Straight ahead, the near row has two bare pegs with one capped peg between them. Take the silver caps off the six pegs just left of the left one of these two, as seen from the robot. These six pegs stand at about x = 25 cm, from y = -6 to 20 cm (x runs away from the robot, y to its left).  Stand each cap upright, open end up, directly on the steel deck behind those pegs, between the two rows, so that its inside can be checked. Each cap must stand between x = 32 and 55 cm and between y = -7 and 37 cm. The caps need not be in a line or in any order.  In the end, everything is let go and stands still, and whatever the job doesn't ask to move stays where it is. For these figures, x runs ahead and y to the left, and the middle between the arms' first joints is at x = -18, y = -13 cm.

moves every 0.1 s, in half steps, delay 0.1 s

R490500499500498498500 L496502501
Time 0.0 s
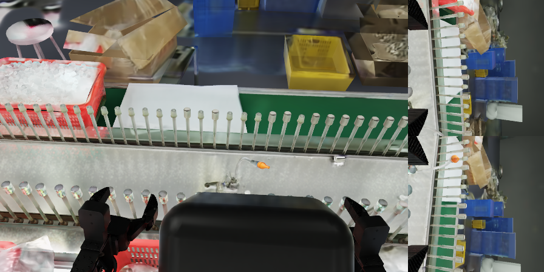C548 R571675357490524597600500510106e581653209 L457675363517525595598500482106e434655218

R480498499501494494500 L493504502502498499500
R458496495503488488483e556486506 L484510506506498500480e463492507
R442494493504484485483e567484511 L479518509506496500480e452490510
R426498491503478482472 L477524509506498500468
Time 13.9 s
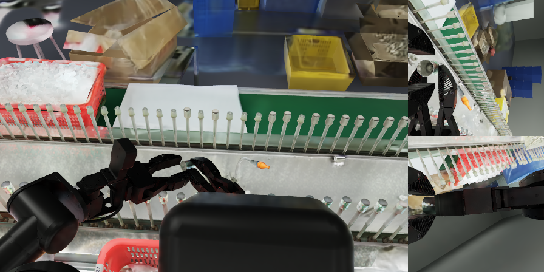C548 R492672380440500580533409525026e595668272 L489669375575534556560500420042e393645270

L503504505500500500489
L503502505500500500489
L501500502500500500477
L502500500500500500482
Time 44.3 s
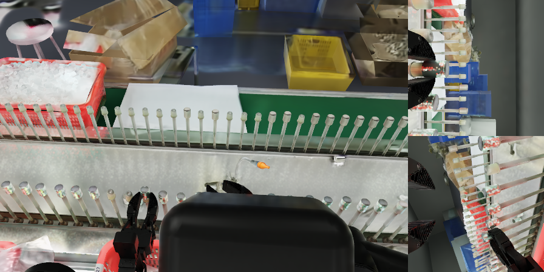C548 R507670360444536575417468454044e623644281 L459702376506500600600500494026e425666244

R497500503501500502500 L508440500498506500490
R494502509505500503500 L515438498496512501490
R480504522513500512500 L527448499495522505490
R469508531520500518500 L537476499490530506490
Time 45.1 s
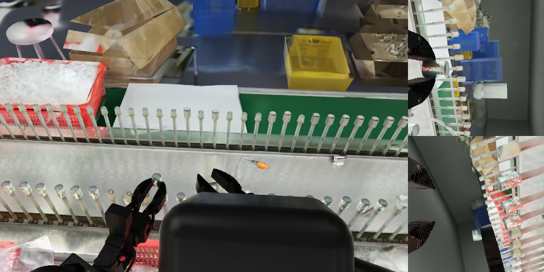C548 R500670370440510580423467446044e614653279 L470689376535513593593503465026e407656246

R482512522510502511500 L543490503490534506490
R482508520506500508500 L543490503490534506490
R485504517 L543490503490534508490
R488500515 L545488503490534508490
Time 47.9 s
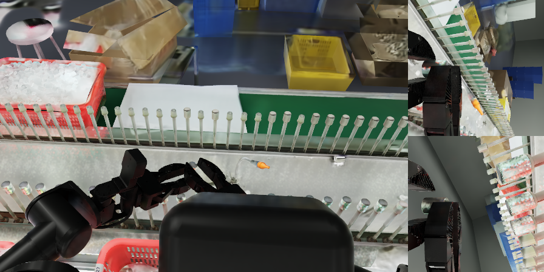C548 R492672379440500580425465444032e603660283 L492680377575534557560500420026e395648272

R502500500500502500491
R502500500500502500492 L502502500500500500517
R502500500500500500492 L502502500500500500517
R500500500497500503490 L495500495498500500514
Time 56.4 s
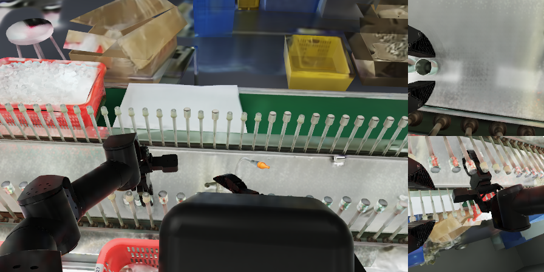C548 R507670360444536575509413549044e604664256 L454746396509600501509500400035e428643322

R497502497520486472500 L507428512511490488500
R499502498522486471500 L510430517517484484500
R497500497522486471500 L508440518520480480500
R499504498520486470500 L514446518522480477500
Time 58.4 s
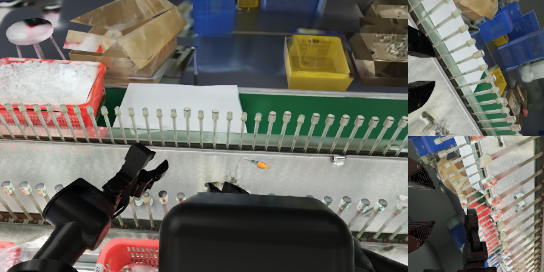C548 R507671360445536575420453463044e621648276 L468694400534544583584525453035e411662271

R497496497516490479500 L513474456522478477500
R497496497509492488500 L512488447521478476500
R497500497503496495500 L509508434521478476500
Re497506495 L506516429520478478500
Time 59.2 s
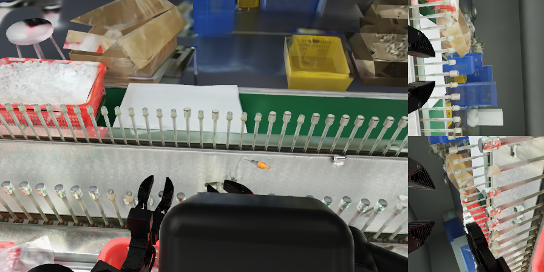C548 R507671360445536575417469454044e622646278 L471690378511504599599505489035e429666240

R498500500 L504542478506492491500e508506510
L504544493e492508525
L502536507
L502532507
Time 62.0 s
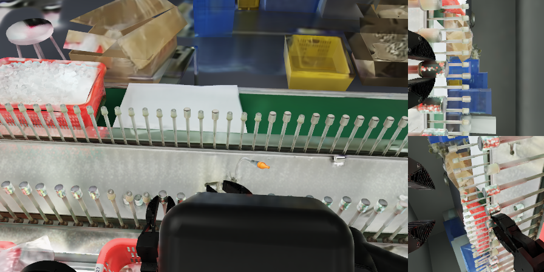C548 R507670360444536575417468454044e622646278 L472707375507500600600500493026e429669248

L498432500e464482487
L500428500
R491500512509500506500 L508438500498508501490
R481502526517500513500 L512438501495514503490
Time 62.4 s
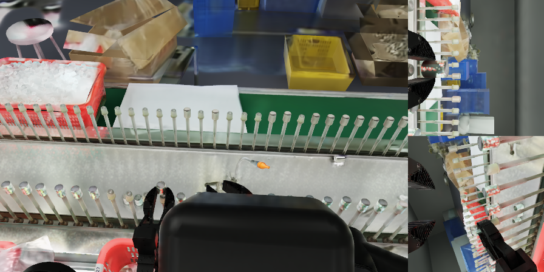C548 R507670361444534576417468453044e621647278 L472695375507501600600500493026e423666246

R473514532520500518500 L520454503493526504490
R468518537522500520500 L527480501490534506490
R470520536520500518500 L524492502488536507490
R473518532519502515500 L526492503488536507490
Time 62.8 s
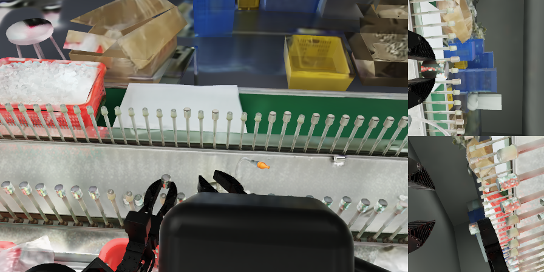C548 R501670368441514579422467447044e615654276 L476689375526509596596502473026e412660248

R478514527513502512500 L526488505490536508490
R479512524510500509500 L526488505490534508490
R486506521507500506500 L527488507490534508490
R487504517 L527488507490536508490
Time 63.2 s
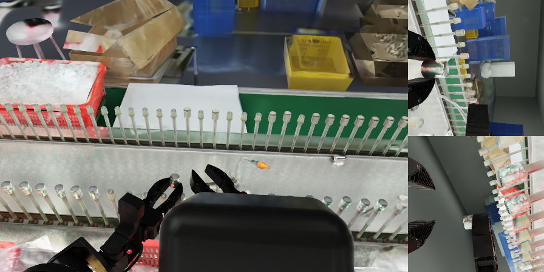C548 R497672374440501580424466444044e607660276 L482689375549520585586502449026e401654255

R488500515 L525488506490536508490
R488496515 L525488506490536508490e481482549
R490498514 L525486508490534508490
R493496513 L522482512492530508490
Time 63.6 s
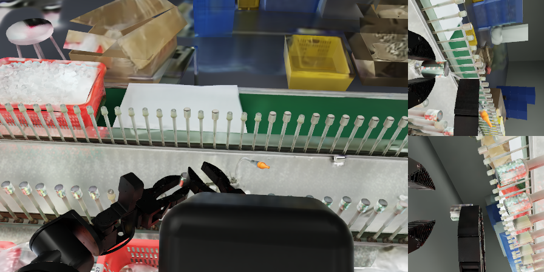C548 R494672377440500580425466444044e603662278 L488688375568530567570501428026e396649264

R495496511 L515478512497518505490
R496496509 L510478509500508502490
R496498507 L510484502
R497498505 L510484502498504500490
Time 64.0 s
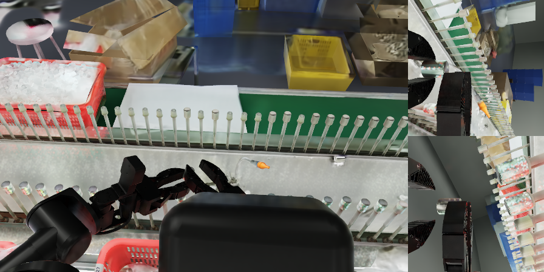C548 R493672378440500580425466444044e602662279 L491684377574534558561501421026e395647271

R499496506 L508484502
R499496504 L506488501
R499496506 L504488501
R497498505 L503486503
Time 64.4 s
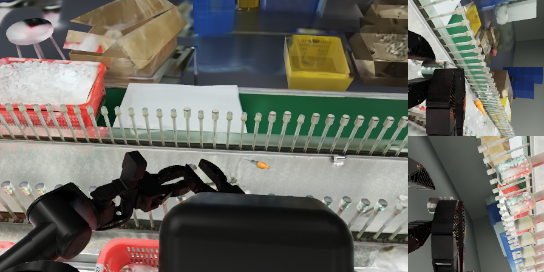C548 R493672379440500580425466444044e602662280 L492682377575534556560499420026e394647273

R499496506 L503486503
R499496504 L501492502
R500496502
hold
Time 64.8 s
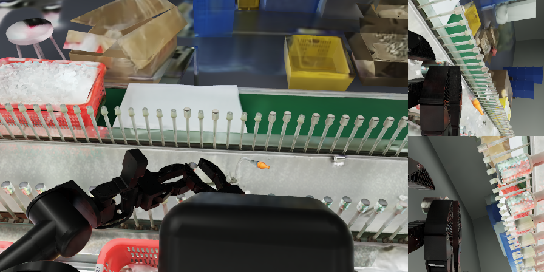C548 R492672379440500580425466444044e601662280 L493681377575534556560499420026e394647273

hold
R500498502500500500473
R500500502500500500473
R500500500500500500478
R502500500500500500491
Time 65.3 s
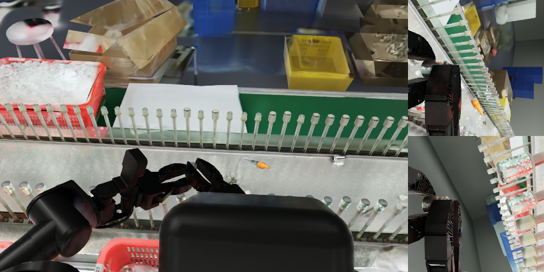C548 R492672379440500580425466444026e601662280 L493680377575534556560500420026e394647273

R502500500500500500492 L500500500500502500517
R502500500500500500492 L500500500500502500517
R502500500497500503490 L493496496500500500514
R502500500494500507490 L486496492500500502506
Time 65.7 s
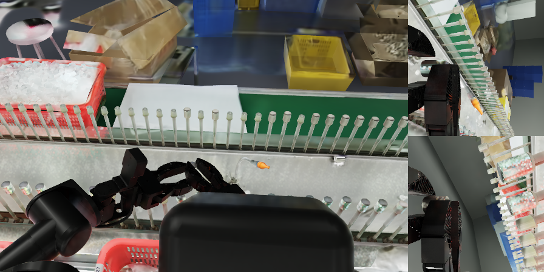C548 R492672380440500580425465444025e601663280 L492680377576534556560500420040e393645273

R500498500475500533490 L477490486
R499500498456500559490 L472486480
R499500498446502575490 L481476487
R500500498446502573490 L493472494
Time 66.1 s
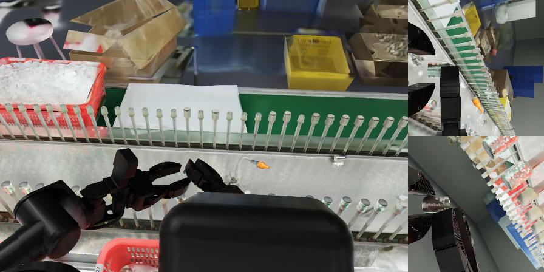C548 R492672380440501580445427459025e599665276 L488677375575535556560500420042e390641271

R500498498467502547490 L500476500
R502498499474502537490 L502482500
R500500498472500538490 L505484503
R500498500475500535490 L505482503
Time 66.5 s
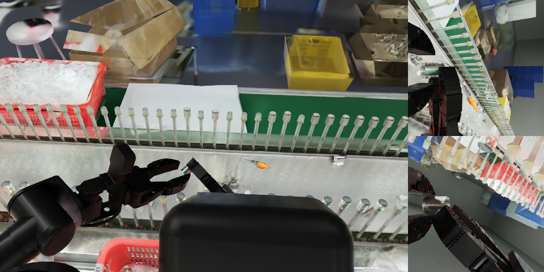C548 R492672380440501580469408478025e595667272 L488673375575535556560500420042e389639271

R498498500477500531490 L505484503
R499498498480500528490 L505484503
R499500498464500551490 L507490506
R499500498446500575490 L509494506
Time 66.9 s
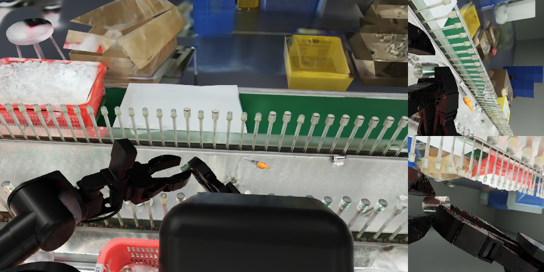C548 R492672380440501580494400496025e593669269 L489670375575535556560500420042e389639273

R500498498453502562490 L509500504
R502496500468502545490 L506502501
R502498500483500525490 L502504500
R502500500496500507490 L500504500
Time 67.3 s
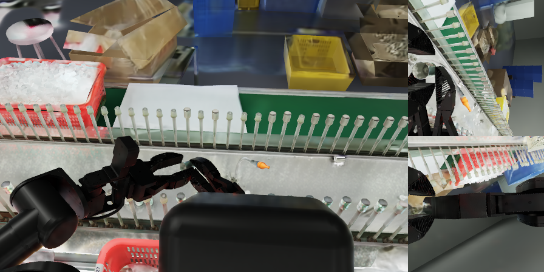C548 R492672380440500580533409525025e588671264 L490669376575534556559500420042e389640274

L500504500
hold
hold
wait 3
L500500498500500500489
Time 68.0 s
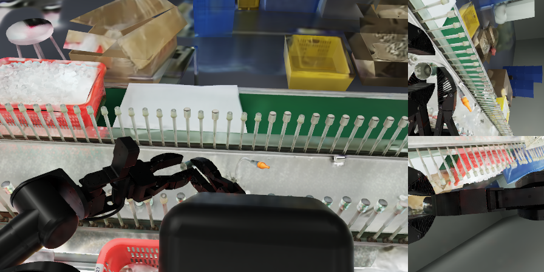C548 R492672380440500580534409525025e588671264 L490670376575535556560500420042e390640274

L501500496500500500489
L501500496500500500476
L500498498500500498482
R500500500500500500520 L500496500502500499488
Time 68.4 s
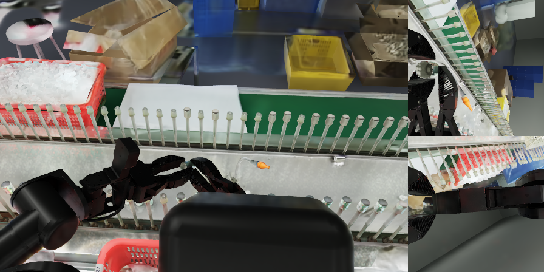C548 R492672380440500580534409525025e588671264 L490670376576534556560500420026e390640274

R500500498498500500520 L500496502500500500491
R506500491498500500516 L494498509500500500491
R512498485500502500507 L489498518500500500491
R524502469497502497500 L477514531498502508490
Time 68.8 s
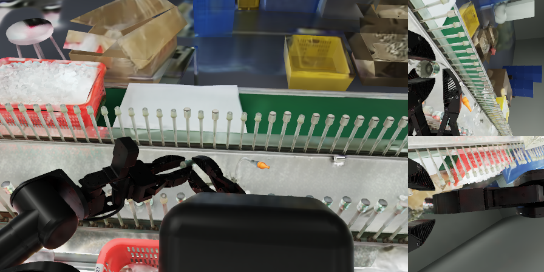C548 R493672378440500580534409525043e590671261 L489670377575534556560500420026e390640275

R534502457493500494500 L473524541497504512490
R536500456487500488500 L472538546494508517490
R533496459481500485500 L474548545493510521490
R526488463483500487500 L475550547492510525490
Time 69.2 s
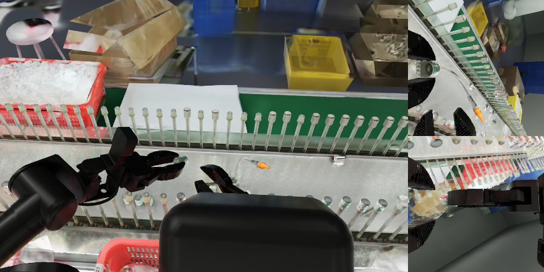C548 R499673371440510580528410532044e594669256 L484676384574544551556503417026e391640281

R524490471485500488500 L478550546490510524490
R519494476486500490500 L477548548492512523490
R516494479489500493500 L477550548492512523490
R513496483491500494500 L476552545490510524490
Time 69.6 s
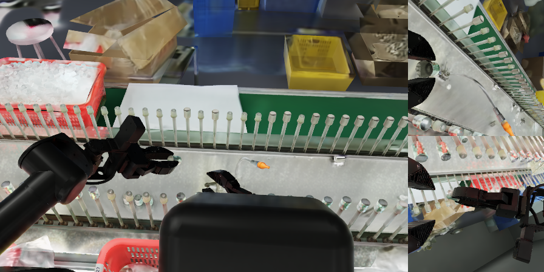C548 R503671365442523578521412542044e598667253 L479687393569559542548506412026e396640293

R514496485492500492500 L478550546492510525490
R512496487491500494500 L478552544492512525490
R509496488493500494500 L478554538490512524490
R509498488493500494500 L479556524489512528490
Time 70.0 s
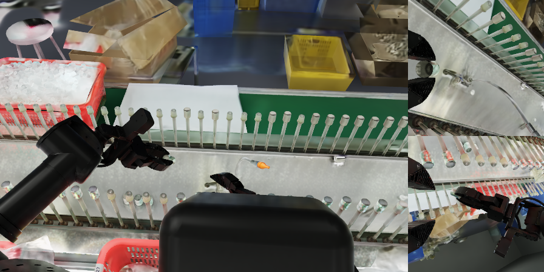C548 R505671362443531576517414548044e599667252 L474698402560574532539508408026e402640305

R507498487493500496500 L481560510488514530490
R507498489 L485564494488516532490
R504500491497500497500 L485568486487516534490
R503502495 L486568482487516534490
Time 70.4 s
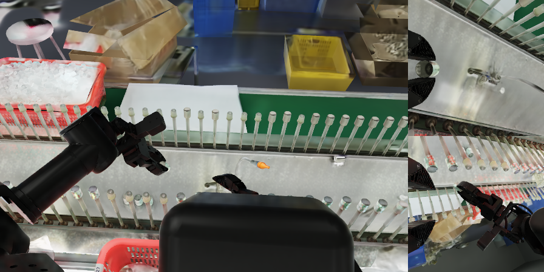C548 R507671360444535575515415551044e599666252 L469712403542589518526508404026e411638315

L487568480487516536490
L485566480487516536490
L487566480487516534490
L484566483488514530490
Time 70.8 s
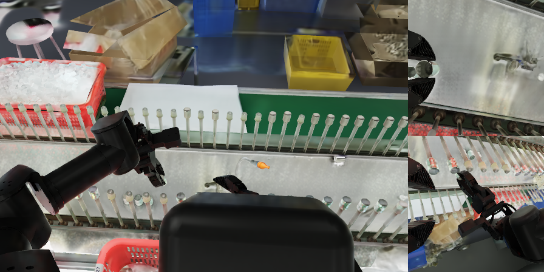C548 R507671360444536575515416552044e599666252 L466724399523597508515504401026e418638321

L486564484490512524490
L490556489494506515490
L494550492496502507490
L498542493
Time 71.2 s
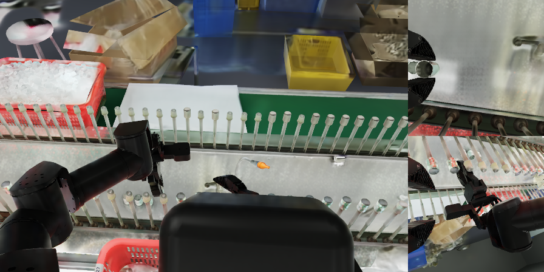C548 R507670360444536575515416552044e599666252 L464735397510600501509501400026e427639325

L498538493
L500532494
L500528494
L500524494
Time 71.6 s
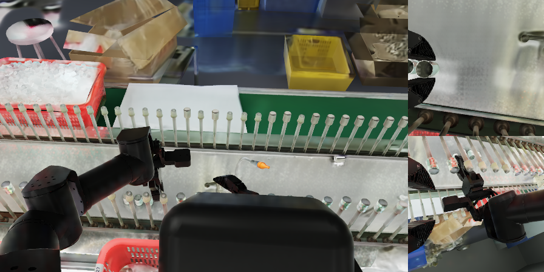C548 R507670360444536575515416552044e599666252 L464741397509600501509500400026e431641325

L499522496
L499514496
L501512496
L501516496
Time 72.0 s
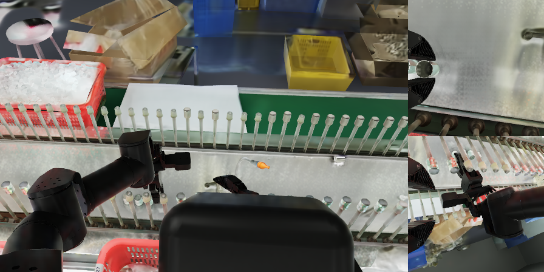C548 R507670360444536575515416552044e599666252 L464744397509600501509500400026e433642325

L501518496
L499518496
L499514496
L499510496
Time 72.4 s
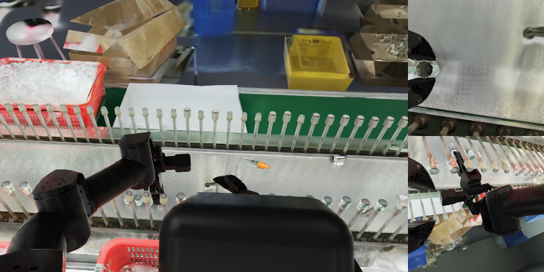C548 R507670360444536575515416552044e599666252 L464747396509600501509500400026e435643325

L501506496
L503504497
L503504497
L501504496
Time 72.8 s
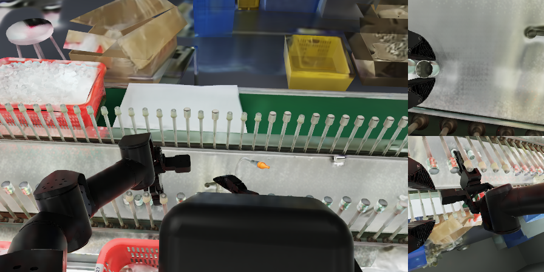C548 R507670360444536575515416552044e599666252 L464747396509600501509500400026e435643325

L499504498
hold
hold
hold
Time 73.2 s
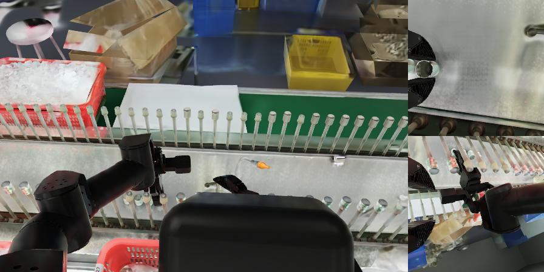C548 R507670360444536575515416552044e599666252 L464748396509600501508500400026e435643325

L500500500500500500514
L500500500500500500511
R500500500503498495500 L500492500500500500508
R500500500506496491500 L500482500
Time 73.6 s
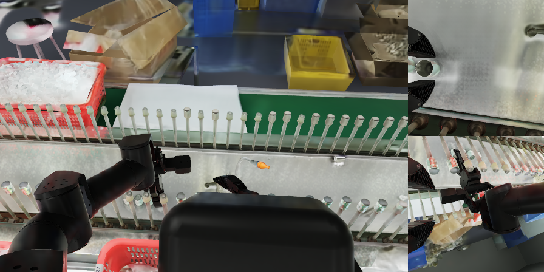C548 R507670360444536575514415551044e600666252 L464748396509600501508500400034e434643325

R498500500513492483500 L501456502503498497500
R498502500517488475500 L500432506505496495500
R498502500520484472500 L507424514511490488500
R500502500522484471500 L514428518517486484500
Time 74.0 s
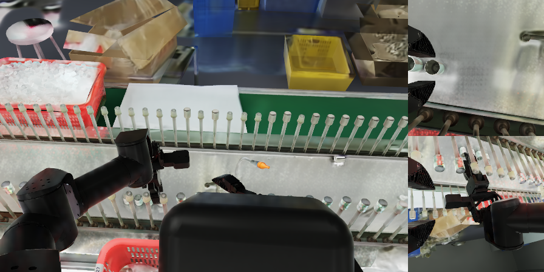C548 R507670360444536575499410543044e603664255 L464739396511599503511502401035e427642323

R500502500522486471500 L514438518520480478500
R496504499522486471500 L516446519522478477500
R496502499522484471500 L514448518522478477500
R498504500520484470500 L514448516522478477500
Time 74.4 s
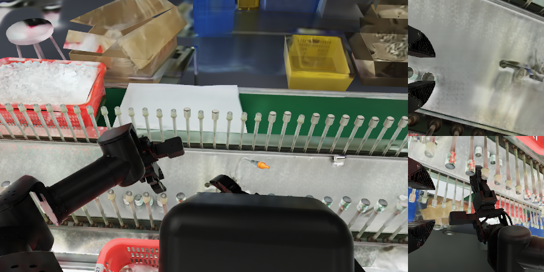C548 R507670360444536575476407526044e609661260 L467727400523595520526514405035e417642317

R502502500522486471500 L512448518523476475500
R500502500522486471500 L512450518523476475500
R498504500521486468500 L510450517522478477500
R500502500523484469500 L511448515522478477500
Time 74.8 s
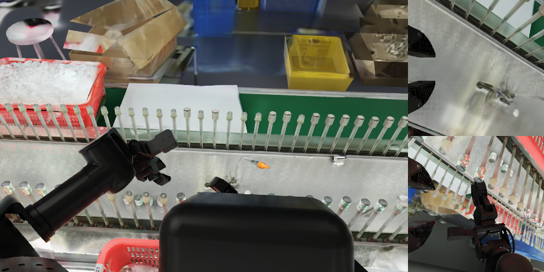C548 R507670360445536575454412508044e613658264 L470718404533585540545523414035e411647308

R498500500522484471500 L512448509524476477500
R500502500522486471500 L512452501522476477500
R498502500522486471500 L520454487522478477500
R500504500520486470500 L524452479523478475500e514550423
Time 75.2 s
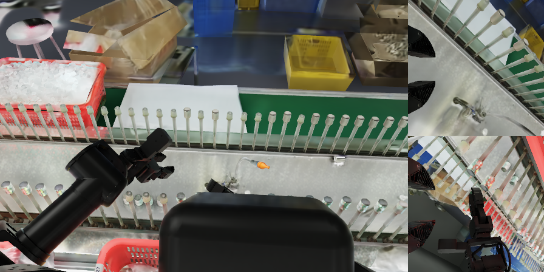C548 R507670360444535575434426486044e617654269 L473707406537569563565529430035e410654295

R500502502520486470500 L528454472523478475500e521550417
R500500502522484471500 L524454471522478477500
R500500500522484471500 L524454469522478477500
R500500500522486471500 L524454469523478475500
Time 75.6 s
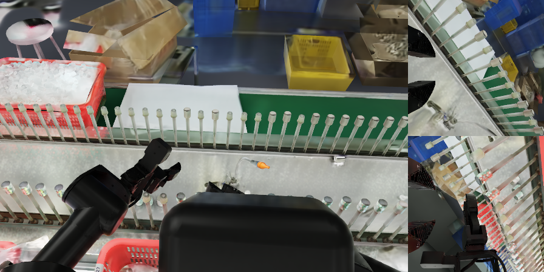C548 R507670360444536575424443471044e619651273 L477698402536553577578528444035e414662281

R498500500520486472500 L523458467521478474500
R498500500520486472500 L521460466522478477500
R500498500516490479500 L517474457522478477500
R500500498509494488500 L514490446521478476500
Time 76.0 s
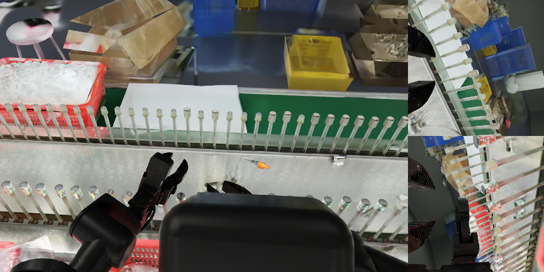C548 R507670360444536575417465455044e621648277 L482688395528530591591521465035e422668263

R500502498503498495500 L511508433518478478500
L509520426520478478500
L507526423518480478500
L507530423518480480500
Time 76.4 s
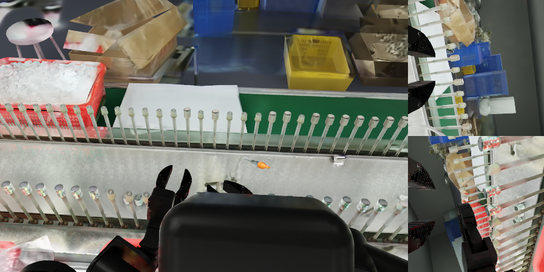C548 R507670360445536575417468454044e621647277 L483688383518512598598511481035e429669249

L505530439515484483500
L508538453510488486500
L502538478506492493500e502506515
L504544493503496497500e492508531
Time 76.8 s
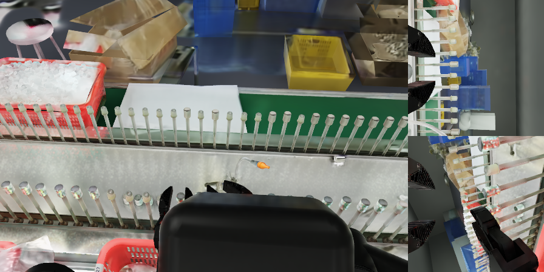C548 R507670360445536575417468454044e621647277 L484694372507501600600500493035e435669241

L503534505
L504532507
L502524509
L502520507e489504526
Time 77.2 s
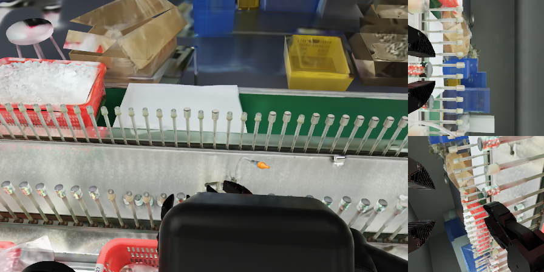C548 R507670360445536575417468454044e621647277 L484702372506500600600500494035e435670246

L502516507e485502527
L502514507
L501506504
L499506504
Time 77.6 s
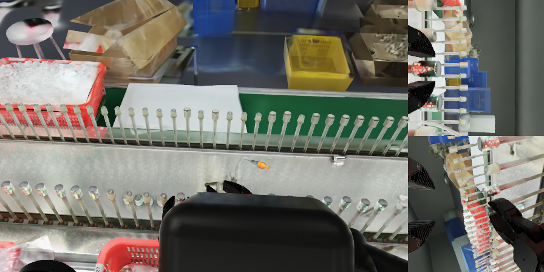C548 R507670360445536575417468454044e621647277 L484705373506500600600500494035e434671250

L501508504e490500516
L501510504e489502520
L501508504
L500506502
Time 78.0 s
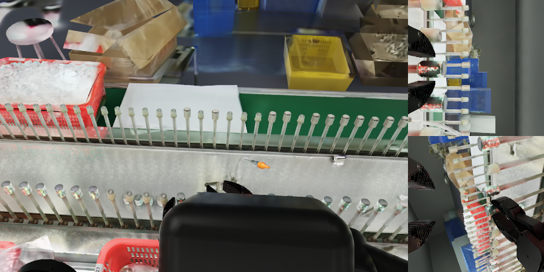C548 R507670360445536575417468454044e621647277 L485708373506500600600500494035e434671252

L500506502
L500500502
L501496502e492500508
L501496502
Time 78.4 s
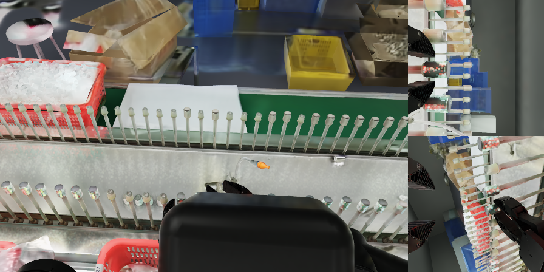C548 R507670360445536575417468454044e621647277 L484709373506500600600500494035e434671253

L501494504
L499496504
L497498503
hold
hold
